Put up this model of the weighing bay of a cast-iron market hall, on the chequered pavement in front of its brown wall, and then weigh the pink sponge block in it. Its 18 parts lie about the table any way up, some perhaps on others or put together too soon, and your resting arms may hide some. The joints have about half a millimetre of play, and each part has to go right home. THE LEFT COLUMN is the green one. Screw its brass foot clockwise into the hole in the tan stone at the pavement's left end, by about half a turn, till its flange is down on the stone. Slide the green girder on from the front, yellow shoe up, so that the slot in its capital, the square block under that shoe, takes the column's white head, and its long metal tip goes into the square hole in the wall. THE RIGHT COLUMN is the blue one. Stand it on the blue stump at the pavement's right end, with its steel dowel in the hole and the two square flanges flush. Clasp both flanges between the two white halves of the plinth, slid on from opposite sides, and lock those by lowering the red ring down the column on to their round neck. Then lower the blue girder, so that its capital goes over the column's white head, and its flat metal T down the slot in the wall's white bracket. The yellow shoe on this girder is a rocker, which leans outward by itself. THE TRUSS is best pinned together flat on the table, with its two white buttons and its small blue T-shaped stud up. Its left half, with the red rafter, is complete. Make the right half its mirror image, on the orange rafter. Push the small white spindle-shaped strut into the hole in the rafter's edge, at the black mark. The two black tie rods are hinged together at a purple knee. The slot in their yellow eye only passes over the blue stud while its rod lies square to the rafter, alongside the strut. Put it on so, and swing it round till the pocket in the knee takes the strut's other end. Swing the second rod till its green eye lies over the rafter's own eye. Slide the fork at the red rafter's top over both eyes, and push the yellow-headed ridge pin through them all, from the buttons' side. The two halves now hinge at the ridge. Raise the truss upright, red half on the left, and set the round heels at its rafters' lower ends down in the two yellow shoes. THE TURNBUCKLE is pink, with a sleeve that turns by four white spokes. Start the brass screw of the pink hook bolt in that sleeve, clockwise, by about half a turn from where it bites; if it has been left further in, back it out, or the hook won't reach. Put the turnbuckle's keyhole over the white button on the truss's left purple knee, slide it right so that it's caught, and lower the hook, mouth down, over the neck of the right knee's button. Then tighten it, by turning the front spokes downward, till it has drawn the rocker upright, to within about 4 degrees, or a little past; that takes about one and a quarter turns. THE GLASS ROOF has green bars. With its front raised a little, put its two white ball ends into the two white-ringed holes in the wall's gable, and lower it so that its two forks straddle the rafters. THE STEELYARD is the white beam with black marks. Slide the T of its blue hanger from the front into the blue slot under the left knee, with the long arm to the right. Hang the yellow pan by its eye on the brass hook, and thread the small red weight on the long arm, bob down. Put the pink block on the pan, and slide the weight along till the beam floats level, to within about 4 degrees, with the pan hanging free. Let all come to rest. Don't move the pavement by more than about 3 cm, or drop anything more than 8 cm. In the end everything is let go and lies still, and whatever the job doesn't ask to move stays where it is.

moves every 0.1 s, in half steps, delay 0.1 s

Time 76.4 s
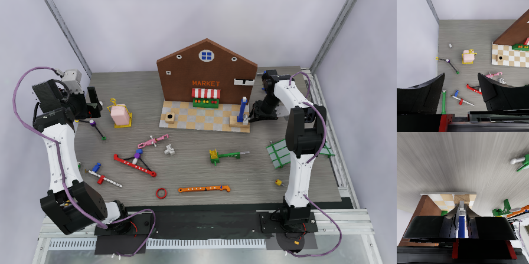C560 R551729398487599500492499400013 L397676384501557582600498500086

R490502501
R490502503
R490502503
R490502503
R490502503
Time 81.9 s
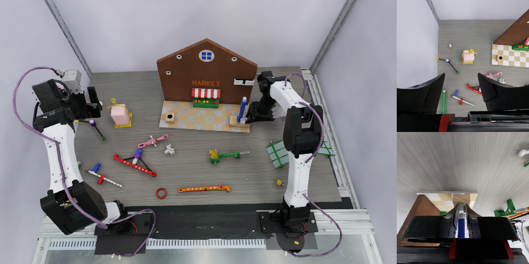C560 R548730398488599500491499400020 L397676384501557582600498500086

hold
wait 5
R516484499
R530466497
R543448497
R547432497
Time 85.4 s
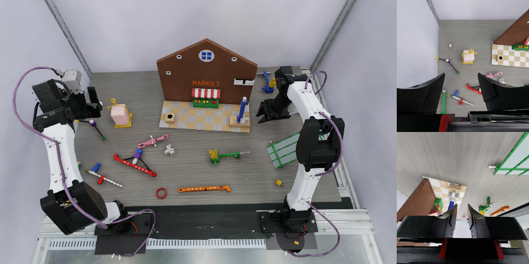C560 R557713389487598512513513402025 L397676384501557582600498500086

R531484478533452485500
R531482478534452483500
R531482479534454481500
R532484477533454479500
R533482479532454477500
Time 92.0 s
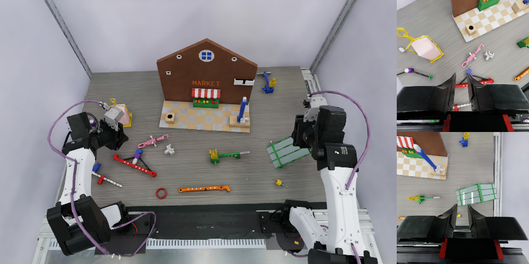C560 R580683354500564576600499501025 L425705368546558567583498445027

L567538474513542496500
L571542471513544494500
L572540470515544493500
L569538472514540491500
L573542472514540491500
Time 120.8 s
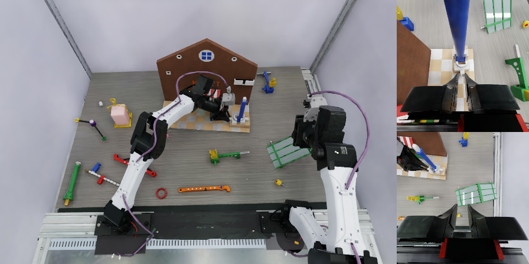C560 R580683354500565576600499500025 L530726400587548491490499400014

L506496504
L505496503
L503500503
L503500501
hold
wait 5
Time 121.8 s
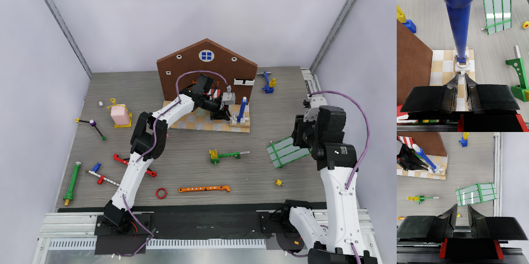C560 R580683354500565576600499500025 L531725400587548491490500401014

hold
hold
hold
L503504497
L504506499
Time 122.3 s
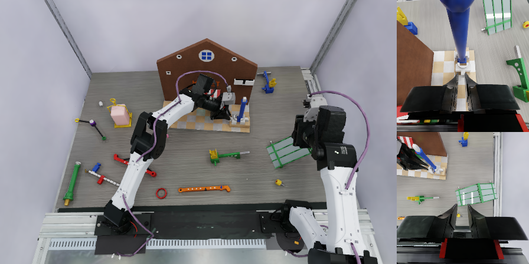C560 R580683354500565576600499500025 L531725400588547491489502401014

L506506498
L506506498
L508506498
L508508499
L508508499
L510510499
L510512497
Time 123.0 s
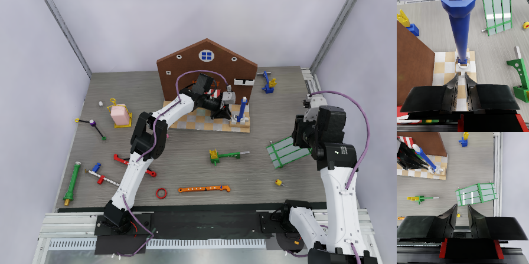C560 R580683354500565576600499500025 L531724401588546492489503401014

L511516496494498502500
L513518496495498504500
L513520494495498504500
L515522493493498504500
L512530492491498505500
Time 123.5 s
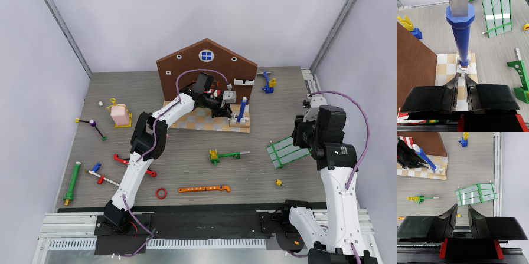C560 R580683354500565576600499500025 L533722401589545492489505401014

L511530494491496505500
L510534493489496506500
L510538493490496507500
L512540492490496507500
L513540494490496507500
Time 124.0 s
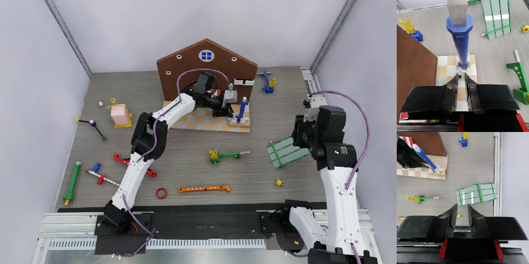C560 R580683354500565576600499500025 L534721401589545492489505401014

L511542494490496507500
L509542495490496507500
L509542495490496507500
L506540494490496509500
L506540494490496509500
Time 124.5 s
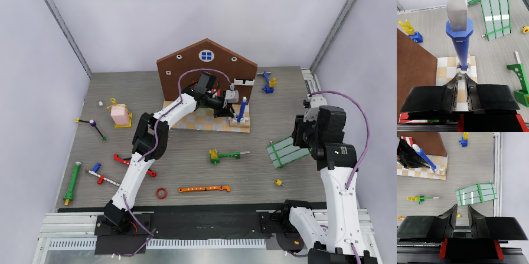C560 R580683354500565576600499500025 L535721401589544492489505401014

L504540492490496509500
L502544493489494510500
L502546493489494510500
L502546493489494510500
L502546493489494510500
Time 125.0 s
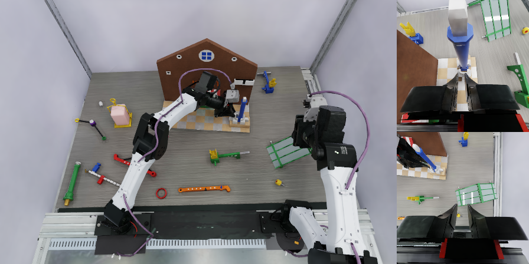C560 R580683354500565576600499500025 L536720401589544492488506401014

L500546494489494510500
L500546494490496509500
L500546494490496509500
L500546494490496509500
L500546494490496509500
L500546494490496509500
L500542494490496509500
L500534494492496509500
L500532494492496509500
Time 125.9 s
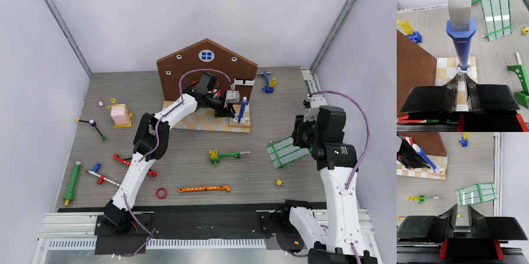C560 R580683354500565576600499500025 L536722401589544492489504401014

L498532494494496508500
L500532494494496508500
L500532494494496508500
L500532494494498508500
L498532494494498508500
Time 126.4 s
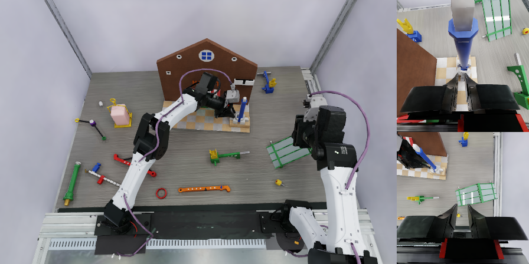C560 R580683354500565576600499500025 L536722401589544492490503401014

L500532494494498508500
L499532492496498508500
L499532492496498508500
L499510498496498508500
L501486502496498508500
L501488502496498508500
L499490498497498505500
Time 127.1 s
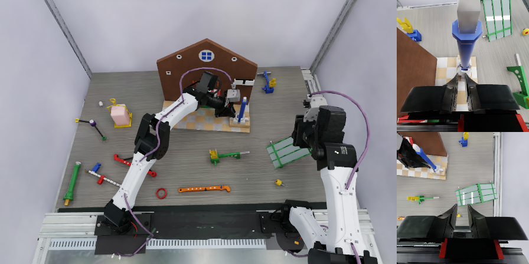C560 R580683354500565576600499500025 L536721402589546492490502401014

L498498492
L496504493
L494502496
L496502495
L496502495
L494502496
L496500495
L496502495
L496502495
L496502495
L496502495
L496502495
L496500495
L497500497498500501512
L496498501500500500512
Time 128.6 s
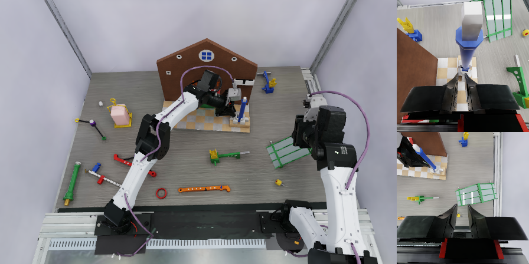C560 R580683354500565576600499500025 L536721402588547492490502400015

L498498501502500499509
hold
hold
L499494503
L499492503
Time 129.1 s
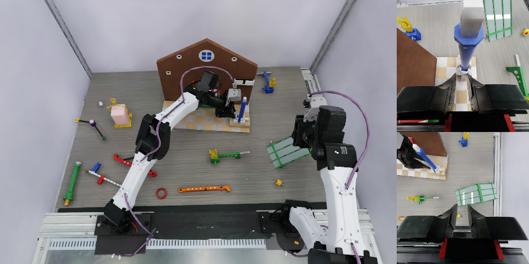C560 R580683354500565576600499500025 L536721402588547492491501400025

L499492503
L499492503
L499492504
L499490504
L499490504
L499490504
L499490504
L499490504
L499490504
L499490504
L495470504
L490450503
L472430497
L455408491
L435392481505502496500
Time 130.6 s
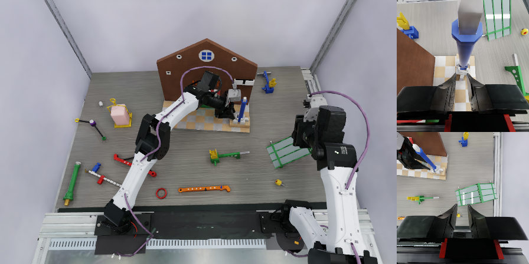C560 R580683354500565576600499500025 L535721400587548491490499400025

L414386479506500494500
L430412485504502494500
L456442489503502495500
L485470492503506495500
L494490489497506497500
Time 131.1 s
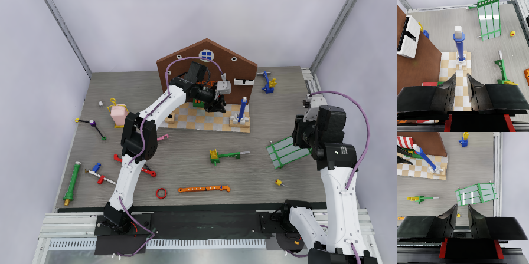C560 R580683354500565576600499500025 L524707399588548495493503400025

L494490489497506497500
L496488489497506497500
L499488490499506496500
L499488490498506494500
L499486492498506494500
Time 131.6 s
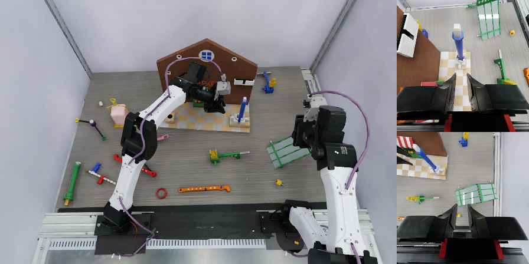C560 R580683354500565576600499500025 L524707399587549494492502400025

L499486492498504494500
L499486492498506494500
L499486492499504496500
L499484492501504496500
L499484492501504496500
L498486494501504496500
L499482496500504494500
L499480496500504494500
L501480496500504494500
L501480496500504494500
L500480494500504494500
L501480496500504494500
L500480494500504494500
L500480494500504494500
L500480494500504494500
L503480495500504494500
L501480496500504494500
L501480496503504495500
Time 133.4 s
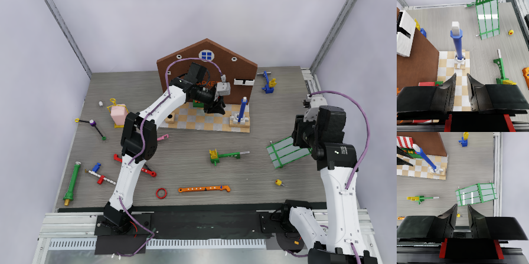C560 R580683354500565576600499500025 L524708398587549493492501400025

L501480496503504495500
L501480496503504495500
L501482496503504495500
L501480496503504495500
L501482496503504495500
L501482496503504495500
L501482496503504495500
L474476485501492497500
L446470475501480502500
L436464472501476502500
L428442492507466502500
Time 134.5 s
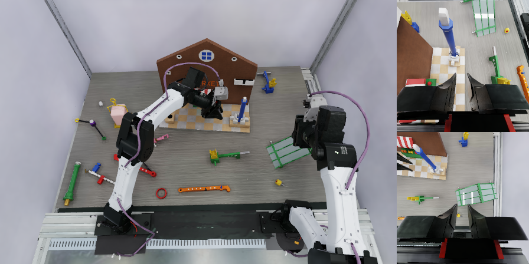C560 R580683354500565576600499500025 L520710392586550492494496400025

L423444504509460503500
L428466504504460505500
L425476501501458508500
L422478500501456508500
L424484499501458508500
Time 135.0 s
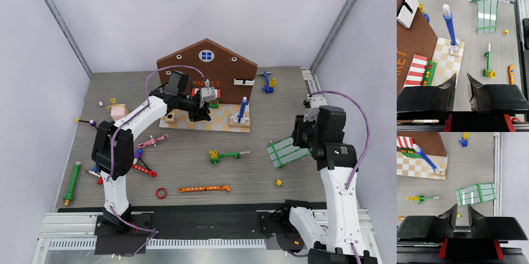C560 R580683354500565576600499500025 L507702387585552509512498401025

L420478499500456506500
L418472499502454506500
L425480501500458506500
L420480499500456506500
L417480497498456507500
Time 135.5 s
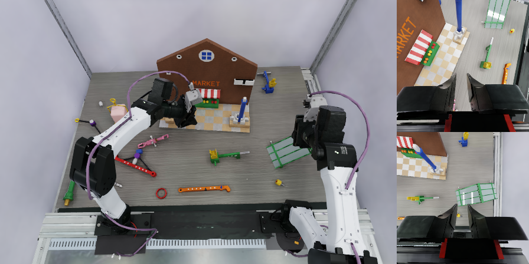C560 R580683354500565576600499500025 L493699382579556526532497405025

L422490493496458508500
L418486493496456508500
L413490486494454508500
L417498485492458507500
L412498482492456507500
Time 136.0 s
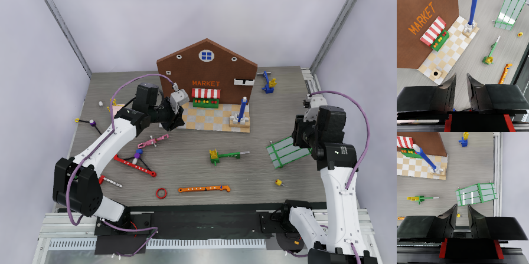C560 R580683354500565576600499500025 L479694378570557542552499414025

L410496481490454507500
L417502483490458507500
L414500479490456507500
L409502479489454506500
L418506480487458506500
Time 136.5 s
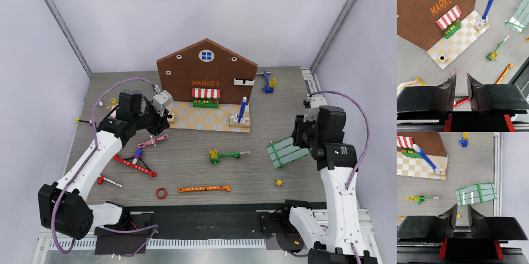C560 R580683354500565576600499500025 L466690373559559555568499427025

L413502478489454506500
L410502476489454506500
L417506476489458506500
L412502474489456506500
L411502472489454504500
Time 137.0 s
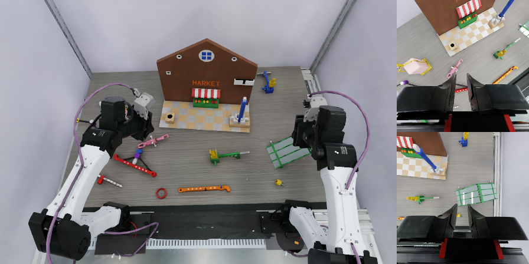C560 R580683354500565576600499500025 L451687368545560566583499444025

L419508476487458504500
L414506473489456504500
L413506471489456504500
L420506473489460504500
L417502472490458503500
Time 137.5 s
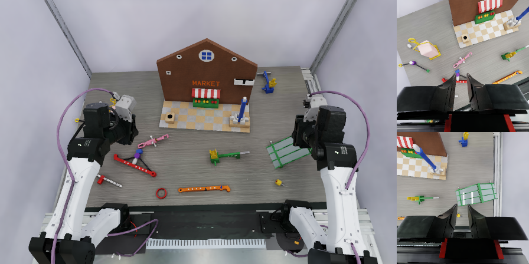C560 R580683354500565576600499500025 L437684362529561573593499464025

L422502473490460503500
L422502475490460503500
L442502483492470502500
L451500486492474502500
L455498489494476502500
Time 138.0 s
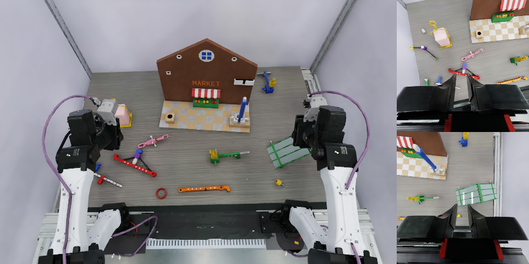C560 R580683354500565576600499500025 L426684357514563576598499482025

L453494490494476502500
L457490491496478501500
L463488495498480501500
L468486498499482503500
L468482498501484502500
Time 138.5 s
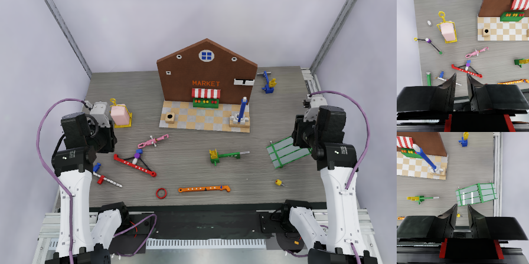C560 R580683354500565576600499500025 L420685355508565575600499491025

L468482498501484502500
L468482498501484502500
L477482501501488502500
L484484503501492502500
L487484506501492502500
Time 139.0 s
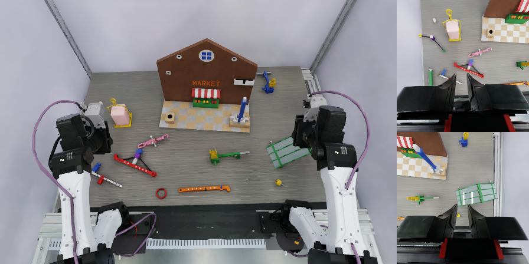C560 R580683354500565576600499500025 L417684353503565576600499497025

L485486507501492502500
L485486507501492502500
L485486507501492502500
L485486507501492502500
L485486507501492502500
L487488506501492502500
L489496504500494500500
L494502502
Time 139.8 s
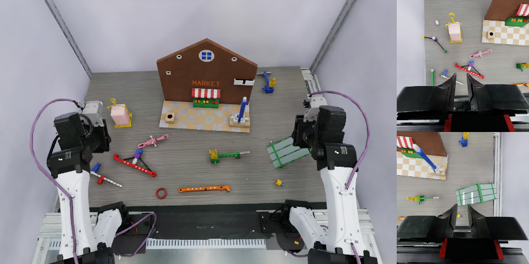C560 R580683354500565576600499500025 L416682354502564577600500498025

L496502499
hold
hold
R479516513504500501540
R459534528511502501540
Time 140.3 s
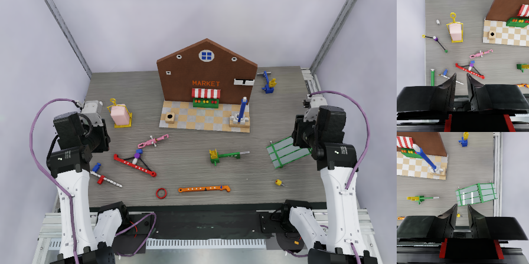C560 R580683354500565576600499500031 L415682354501565576600499499025

R447546538515504500540
R443546546520508502516
R455536555524516503511
R458528558528518503500
R454530561528520503500
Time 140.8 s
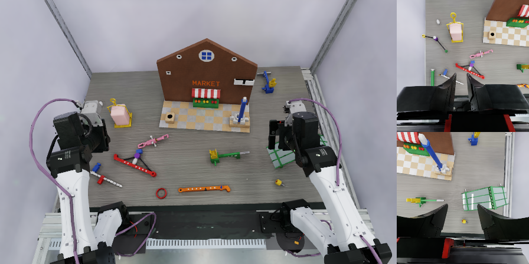C560 R568695359497562578600498505079 L415682354501565576600499500025

R451532562528518503500
R453528561528518503500
R453528561528518503500
R453526561531518505500
R452524560531518505500
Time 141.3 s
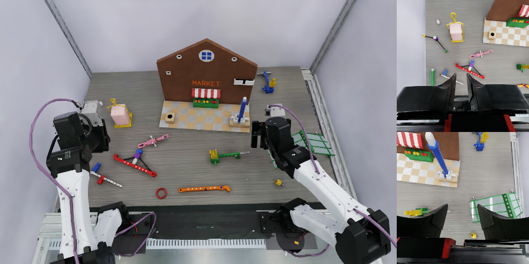C560 R557706367501555584600497501079 L415682354501565576600499500025

R449526558532518507500
R448524559532516507500
R449522556532516509500
R451522558530514509500
R456516554530514509500
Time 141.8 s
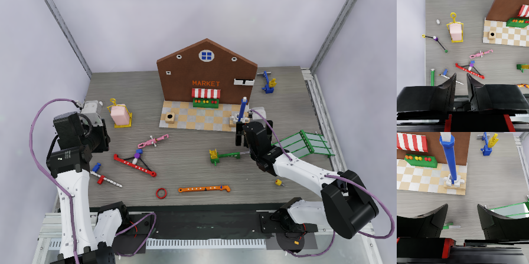C560 R546717376504546589600495497079 L415682354501565576600499500025

R462510550528514510500
R474498536524512509500
R485492532520510508500
R494488533517508507500
R496494533513508506500
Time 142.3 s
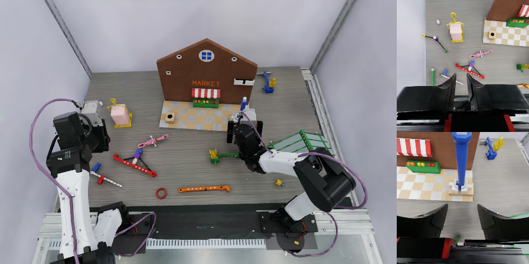C560 R540722383507538592600498494079 L415682354501565576600499500025

R496496527509506503500
R498490528509506503500
R502484531510506505500
R502484533510506505500
R502488531508504504500
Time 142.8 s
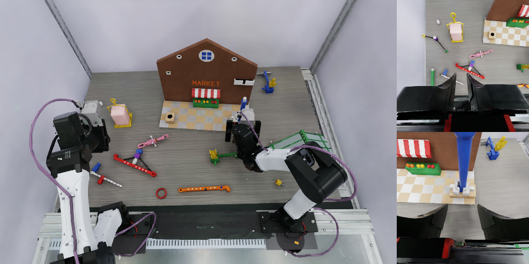C560 R540725386507537593600499493079 L415682354501565576600499500025

R499490530507502502500
R497488524507500502500
R495486518507500502500
R494486514505498503500
R494486513
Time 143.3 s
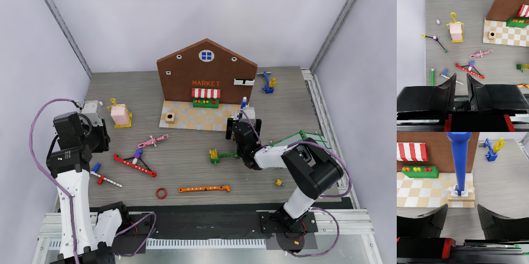C560 R541725389509535593600499491079 L415682354501565576600499500025

R494488513
R494488513
R494486513
R494486513
R495488512
R495488512
R495488510
R495488510
R495488510
R495488510
R495488510
R495490510
R496492508
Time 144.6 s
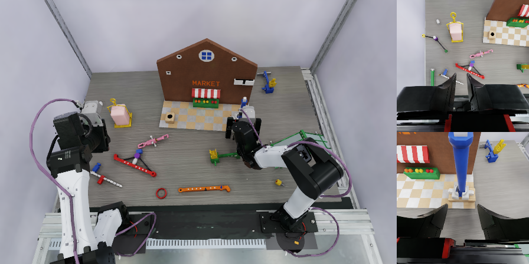C560 R540724390508535593600500491079 L415682354501565576600499500025

R499496504
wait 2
R500502506
R501506510
R501508516
R501508516
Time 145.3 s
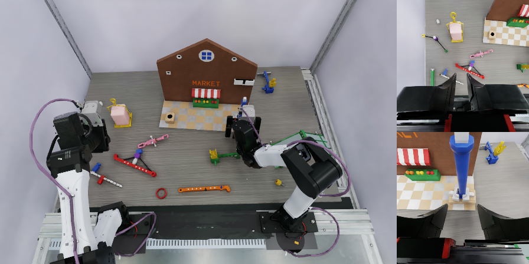C560 R540724391508534594600500491079 L415682354501565576600499500025

R500504519
R497502518503500501500
R497504518
R499504517
R499506517
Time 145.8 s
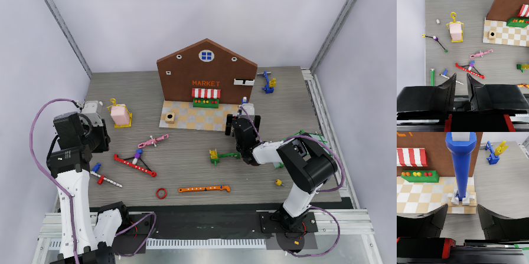C560 R540726394508534594600500491079 L415682354501565576600499500025

R500504519
R498502513
R498500507
hold
hold
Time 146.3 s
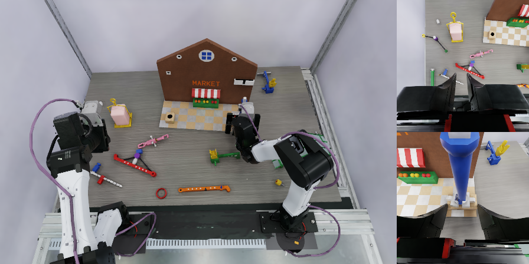C560 R541727396508534594600500491079 L415682354501565576600499500025

hold
R500498500503500501495
R500500500502500499495
R500500500502500499490
R501504497500500500490
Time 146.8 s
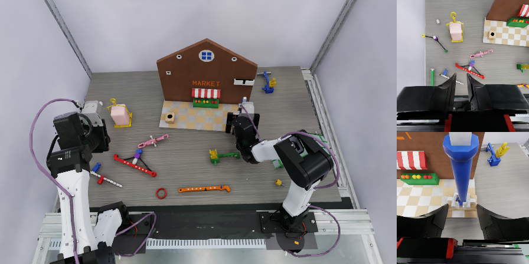C560 R540726397508533594600501491074 L415682354501565576600499500025

R501506497499500498490
R501506497497500499490
R503506497497500499490
R503506497497500499490
R503506497497500499490
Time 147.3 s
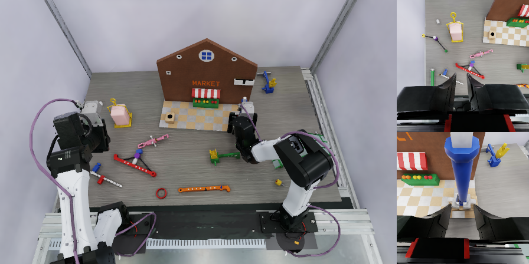C560 R540726397508532594600501492056 L415682354501565576600499500025

R503506497497502499490
R503506497497502499490
R503506497497502499490
R503506495497500499490
R499506496497500499490
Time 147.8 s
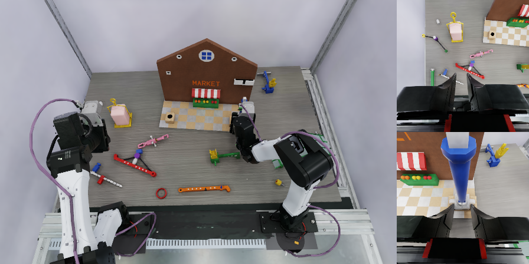C560 R541726397508532594600501491041 L415682354501565576600499500025

R499506496498500501495
R499506496498500501495
R499506496498500501495
R499506496497500499505
R498506494
R498506494
R499506496
R499506496
R499506496
R499506496
R499506496
R499506496
R499506496
R499506496
R501504496
R499506492
R496506489
R496506489
R496506489
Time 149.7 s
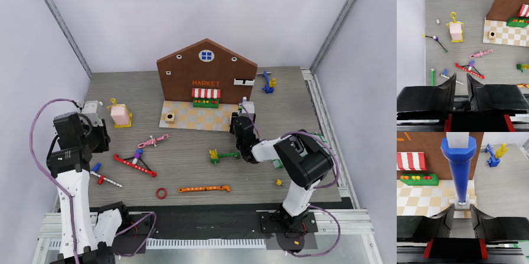C560 R541726397508532594600501491041 L415682354501565576600499500025

R497506490
R499506490
R499506490
R499506490
R497506490
R497506490
R499506490
R499506490
R497506490
R499506490
R499506490
R499506490
R499506490
R499506490497500499522
R499506490497500499522
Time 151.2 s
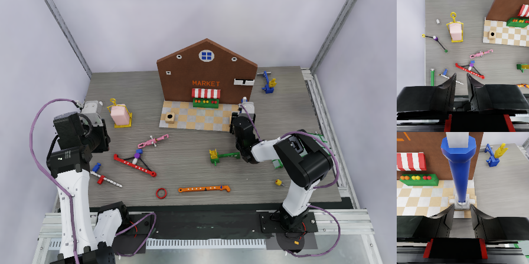C560 R540726397509532594600500490043 L415682354501565576600499500025

R500504494498500501517
R511500501
R514496504
R514494504
R514494504
